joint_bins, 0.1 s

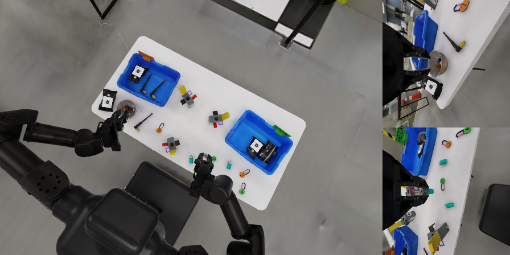R joints -23 -47 42 -126 68 -48 78, 353 -126 123, 41 10 -91, -23 97 0, 22. L joints -64 85 -121 -131 -85 31 -63, 325 393 92, 57 34 -75, -52 86 -1, 34. Camera 292 -82 1152, 15 9 -98, 52 -85 0

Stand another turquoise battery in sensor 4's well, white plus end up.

122 135 133 131 127 122 129 0 128 128 128 128 128 128 128 82
